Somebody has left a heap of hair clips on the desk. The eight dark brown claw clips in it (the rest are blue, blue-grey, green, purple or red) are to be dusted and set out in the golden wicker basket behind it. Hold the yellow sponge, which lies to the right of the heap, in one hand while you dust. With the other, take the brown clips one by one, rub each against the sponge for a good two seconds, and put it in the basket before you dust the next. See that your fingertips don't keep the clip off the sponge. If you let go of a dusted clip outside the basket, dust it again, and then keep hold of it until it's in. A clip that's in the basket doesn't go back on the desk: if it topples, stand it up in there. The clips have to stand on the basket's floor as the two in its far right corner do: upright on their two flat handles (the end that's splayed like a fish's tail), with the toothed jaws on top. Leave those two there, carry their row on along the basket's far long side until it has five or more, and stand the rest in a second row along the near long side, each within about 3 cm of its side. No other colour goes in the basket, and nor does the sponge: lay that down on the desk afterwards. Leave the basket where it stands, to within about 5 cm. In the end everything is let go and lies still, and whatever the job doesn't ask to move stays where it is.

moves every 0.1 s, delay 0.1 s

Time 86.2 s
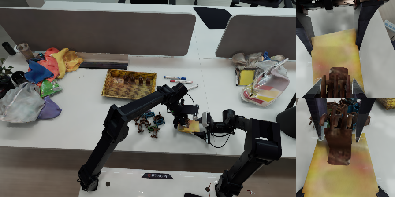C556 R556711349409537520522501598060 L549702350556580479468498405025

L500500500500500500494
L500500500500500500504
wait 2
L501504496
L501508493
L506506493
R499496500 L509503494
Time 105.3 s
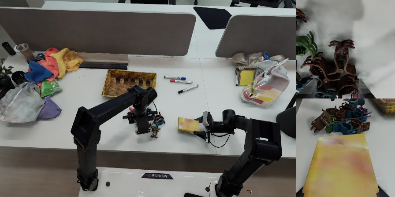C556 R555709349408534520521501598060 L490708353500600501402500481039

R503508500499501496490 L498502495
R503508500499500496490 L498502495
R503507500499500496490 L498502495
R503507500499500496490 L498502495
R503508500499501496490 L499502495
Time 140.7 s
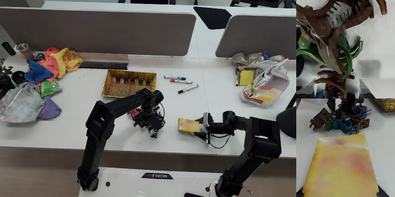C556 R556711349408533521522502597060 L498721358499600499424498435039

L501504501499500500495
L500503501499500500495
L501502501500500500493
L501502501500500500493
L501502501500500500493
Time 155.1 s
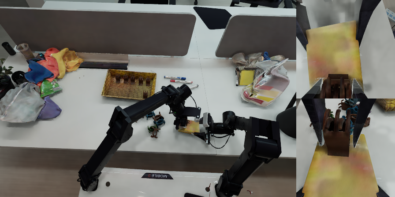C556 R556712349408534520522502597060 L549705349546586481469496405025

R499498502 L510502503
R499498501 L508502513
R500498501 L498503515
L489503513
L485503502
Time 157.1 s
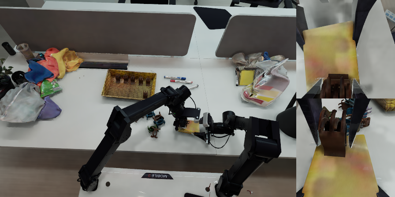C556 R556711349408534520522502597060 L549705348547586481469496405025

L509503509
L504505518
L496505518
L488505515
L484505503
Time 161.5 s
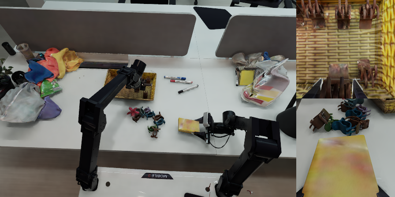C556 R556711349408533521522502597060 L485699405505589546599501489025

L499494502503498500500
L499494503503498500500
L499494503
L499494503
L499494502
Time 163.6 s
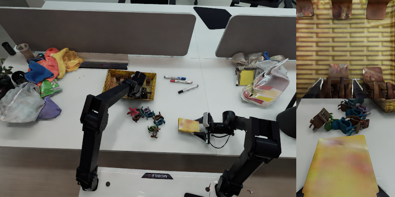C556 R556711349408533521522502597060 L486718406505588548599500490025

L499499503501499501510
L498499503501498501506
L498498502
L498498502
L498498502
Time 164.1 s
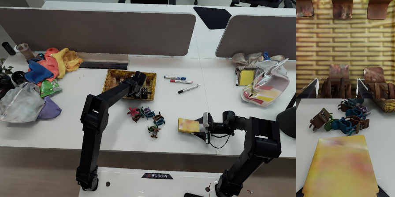C556 R556711349408533521522502597060 L485718406504588548599501490035

L498498503
L498498503
L498498502
L498498502
L498498502
L498498502
L498498502
L498498502
L499499502
L500499502
L500499502
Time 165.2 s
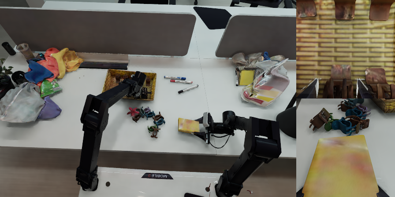C556 R556711349408533521522502597060 L485718406503588548600501491035

hold
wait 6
L500484496
L500469492
L502457484501509504500
L505453480501517508500
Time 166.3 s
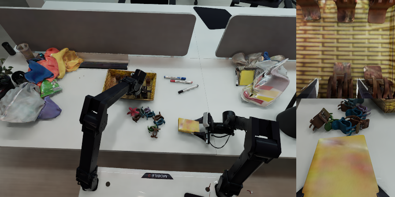C556 R556711349408533521522502597060 L485712405503587549600502491035

L508460474500530516500
L510467469500538522500
L512475464501543524505
L512481463501544525505
L512490461501544525500
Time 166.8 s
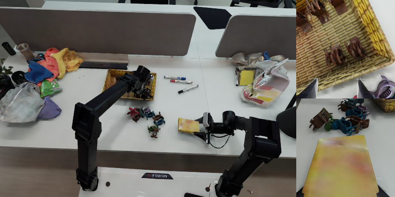C556 R556711349408533521522502597060 L490694391506587549575528440039

L513495460501543525500
L514498460502544524500
L514499460503544524500
L514499461503544523500
L515498462503544523500
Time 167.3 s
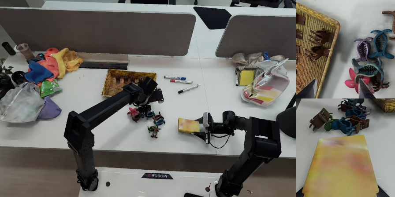C556 R556711349408533521522502597060 L496693373508588548508547412039

L514499463504543523500
L513500462504543524500
L512501463503544524500
L512501463503544524500
L511506465504544523500
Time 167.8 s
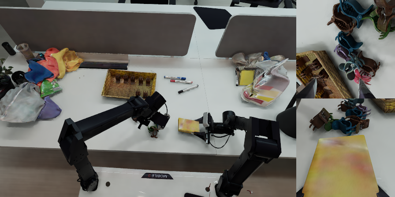C556 R556711349408533521522502597060 L502692356510587548438543435039

L510511466504544523500
L509518470505543523500
L510523472505544523500
L509527475505542522500
L509529478505541520500
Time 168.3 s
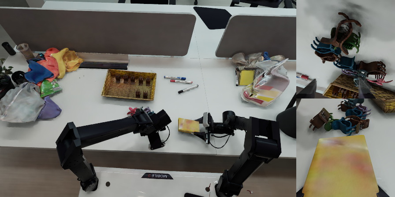C556 R556711349408533521522502597060 L506701342512588546402517494039

L506522484504531515500
L505515489503522511500
L502508495501511506500
L500505497500505503500
L499503498
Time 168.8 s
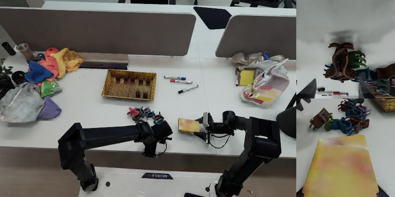C556 R556711349408533521522502597060 L508707338514587546403503523039

L498503498
L498503497
L498503497
L498502498
L498502498
L498502498
L498502497
L498502498
L498502498
L498502497
L500515505498501503500
L503528512497501504500
L504532514498501503500
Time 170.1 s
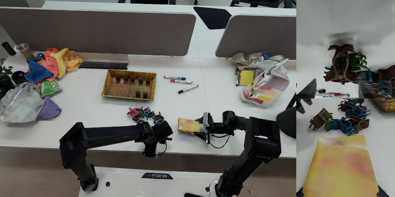C556 R556711349408533521522502597060 L509712340511588545403500524039

L505526512
L504517507
L502512504
L500506501
L500504499
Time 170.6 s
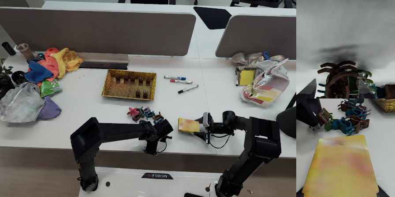C556 R556711349408533521522502597060 L510719345511588546403500524039

L500503497499501501495
L500503497499501501495
L499502497499501500493
L499502498499501500493
L499502498499501500493
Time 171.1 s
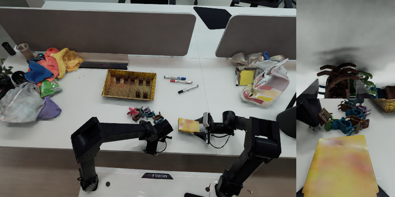C556 R556711349408533521522502597060 L510719344511588546403500524031

L500501498
L500501497
L499501497
L499501497
L500501498
L500501498499501500495
L500501498499501500495
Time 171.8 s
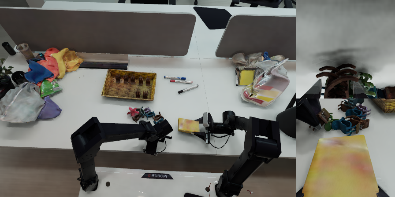C556 R556711349408533521522502597060 L510720344511588546403500524026

L500501498499501500493
L500501498498501500493
L500501498498501500493
L500501497499501500493
L499501497499500501495
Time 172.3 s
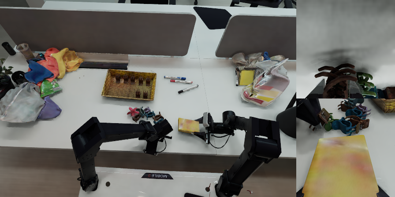C556 R556711349408533521522502597060 L510720344512588545403500525019

L499501498499500501495
L499501498499500501506
hold
L500490498
L499479498
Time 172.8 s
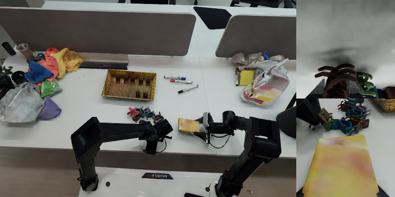C556 R556711349408533521522502597060 L510719344511589545403500525019

L499467498
L498462498
L498469497
L497479497
L497490497
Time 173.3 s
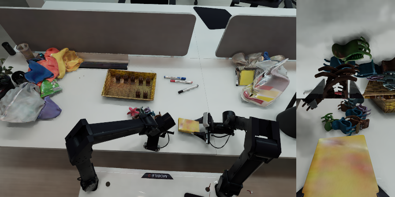C556 R556711349408533521522502597060 L511705345511589545403500525019

L497496498
L498498498
L499499498
L499499498
L499499499
L499499499
L499499499
L499499498
L499499499
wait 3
L509496501504487490500
L519494504509474480500
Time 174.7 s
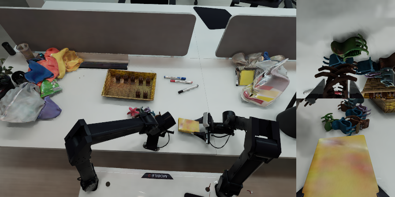C556 R556711349408533521522502597060 L511704344511589545403501523019

L525492507512467471500
L525492509512465468500
L523493510511466466500
L523493509511467464500
L522493509510469462500
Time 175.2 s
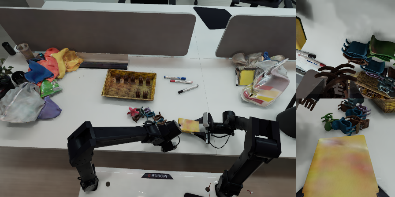C556 R556711349408533521522502597060 L522701347520571568414546477019

L522492508510471459500
L521491508508473457500
L520491507507475456500
L519491507506477455500
L519491507505479454500
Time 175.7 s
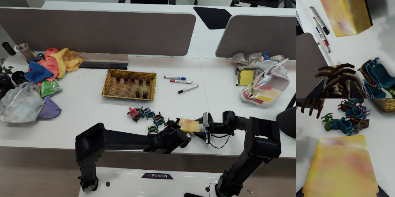C556 R556711349408533521522502597060 L531699349527548584471587460019

L518491507504481452500
L518490506503483451500
L517490505502485450500
L516490505502487449500
L516491504501490448500
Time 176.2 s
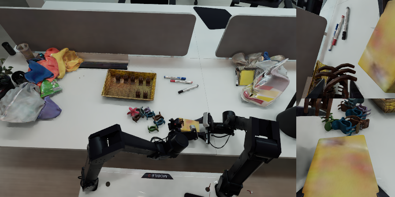C556 R556711349408533521522502597060 L539697351530527591538585462019

L515491504500491448500
L516490504499494448500
L516490504499496448500
L515496503498498451500
L514503502498500455500
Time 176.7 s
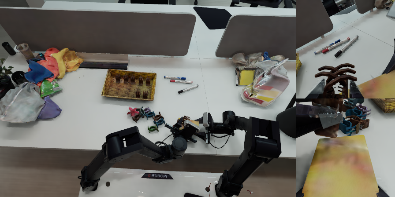C556 R556711349408533521522502597060 L547695353532505595591526468019

L509511501499500471500
L503515500500501486500
L501511499501501495500
L501507499501501497500
L501504500
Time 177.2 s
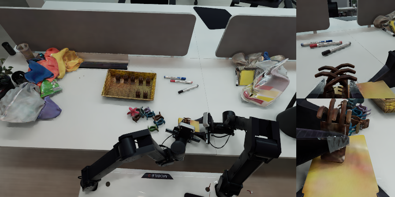C556 R556711349408533521522502597060 L549701353532499595595504468019

L501503500
hold
hold
L501499500500501499532
L501499500500501499532
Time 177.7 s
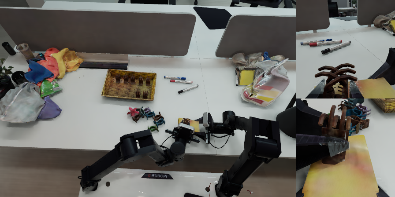C556 R556711349408533521522502597060 L549702353532499595595503468024

L501500500500500499521
hold
hold
hold
hold
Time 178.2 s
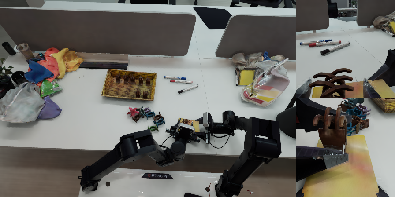C556 R556711349408533521522502597060 L549702353532499595595503468050

L497490491
L494478483
L495474482500503511500
L496477487500506523500
L496490496498510535500
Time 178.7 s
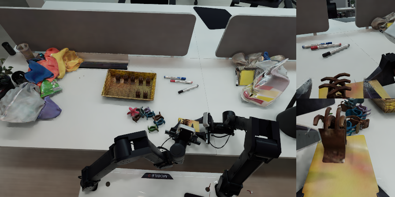C556 R556711349408533521522502597060 L547694348534502594593512466050

L498498499497514541500
L499503501495519541500
L498506501493522540500
L499506501490525535500
L499505500488527532500
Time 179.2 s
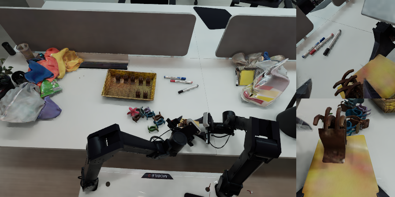C556 R556711349408533521522502597060 L546693349550534580559554440050

L498506499484529527500
L497505498482529523500
L496505498478529519500
L496505497476528517500
L496507495474527515500
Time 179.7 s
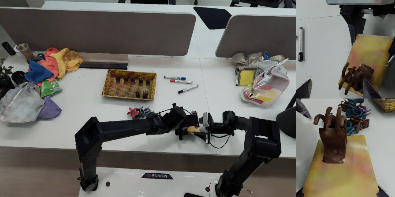C556 R556711349408533521522502597060 L546692352560569541510544411050

L494509494472527514500
L493507493472525512500
L492505493473524511500
L491505492479518508500
L491504490484514506500
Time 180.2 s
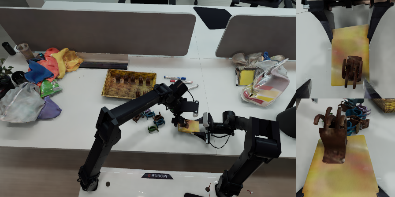C556 R556711349408533521522502597060 L545694354551585491474506403050

L495501491491508503500
L497500492495504501500
L498499494498502500500
L500498496
L500498496
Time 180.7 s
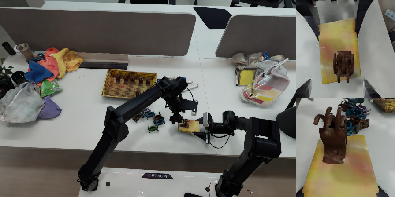C556 R556711349408533521522502597060 L544694352548586483469498405050

L499498496
L499498496
L500498496
L500497496
L500497496
L500497496
L500497496
L500497496
L505506492
L509516489
L512519491
L512514495
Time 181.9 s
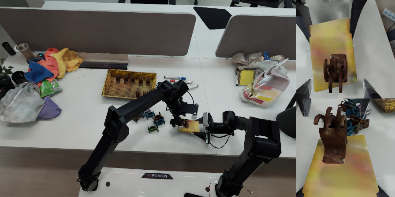C556 R556711349408533521522502597060 L546700349547586480467497406050

L509508499
L505507500
L503505500500499501494
L501505500500499501494
L500503500500499501488
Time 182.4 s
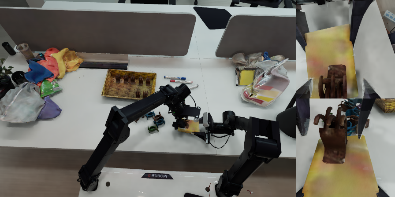C556 R556711349408533521522502597060 L548702348548585481467498406046

L500502500500499501488
L499501501500500501491
hold
hold
L499503500
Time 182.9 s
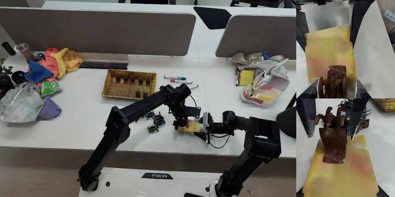C556 R556711349408533521522502597060 L548702348548586481467498405033

L499502500
L499502500500499501494
L499501500500499500494
L499501500500500500488
L500499501501500500488
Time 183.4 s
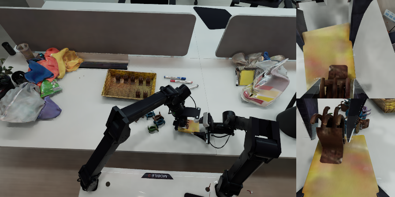C556 R556711349408533521522502597060 L548703348548586481467497406026

L500498501501500500488
L500498501500499500494
L500499501500499500494
L500499500500500500494
L500499500500500500504
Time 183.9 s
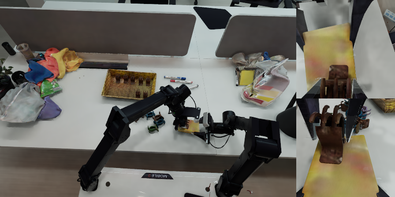C556 R556711349408533521522502597060 L548703348548586481467498405025

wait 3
L501505498
L502511495
L507510497
R500497500 L512505499
R499496501 L512503507
R500497500 L507504514
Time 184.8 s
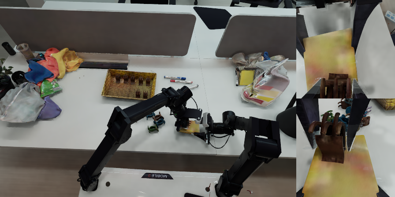C556 R556712349408535520522502597060 L552705348549585482467499406025

R499497500 L497505515
R499497500 L489505512
R499497501 L485505502
R499497500 L485505492
R499496501 L491503485
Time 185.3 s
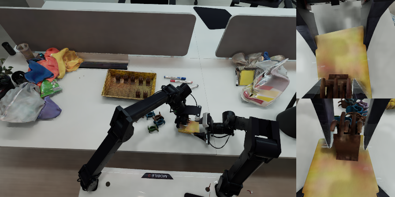C556 R556712349408535520522502598060 L549705351549585481468497405025

R500495501 L498502481
R500495501 L506502488
R500495501 L511502496
R500496502 L509503509
R500497501 L505504518
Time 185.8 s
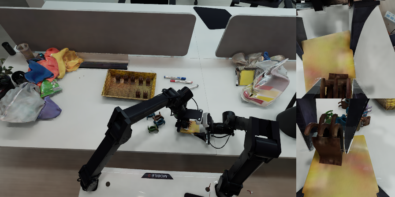C556 R556712349408534520522502597060 L552705348549585482467499406025

R499497501 L496504517
R499497501 L488505513
R499497500 L485505501
R499497500 L485504491
R499496501 L490503485501499503500
